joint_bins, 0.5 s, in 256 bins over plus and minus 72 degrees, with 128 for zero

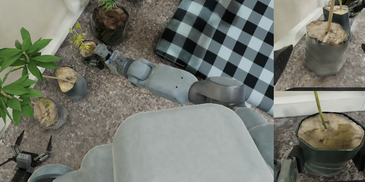R joints -32 88 -51 40 40 8 0, 502 190 41, 54 66 -53, 77 -64 -1, 60. L joints 105 -76 -59 -68 -26 -41 55, 192 392 132, 91 -31 -27, -32 -95 0, 101. Camera 63 49 1371, 18 -3 -98, -14 -99 0

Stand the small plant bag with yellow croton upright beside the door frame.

128 128 128 127 127 129 128 255 128 128 128 128 128 128 128 255
